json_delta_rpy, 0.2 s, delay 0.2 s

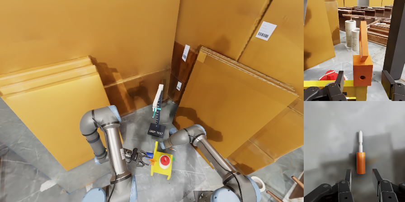R 626 -212 53, -13 -5 -99, -93 35 10, 34. L 332 58 397, -20 -94 -26, -98 21 0, 58. Camera -73 52 1576, 70 -1 -72, 0 -100 2

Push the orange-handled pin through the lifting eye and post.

{"right": {"position": {"x": -1.6, "y": -0.7, "z": -11.6}}, "left": {"position": {"x": -1.7, "y": -11.5, "z": -3.3}, "grip": 0.67}}
